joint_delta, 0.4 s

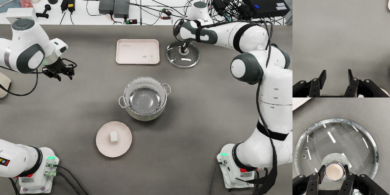R joints 8 52 9 -73 -8 125 -38, 720 -320 57, 0 1 -100, 85 -53 -1, 48. L joints -19 -21 -2 -147 -1 126 -28, 381 374 244, -1 0 -100, 12 -99 0, 54. Camera -77 -10 1032, 40 -3 -92, -2 -100 3

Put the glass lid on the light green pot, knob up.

R502477499493499483503459 L500500500500500500500499
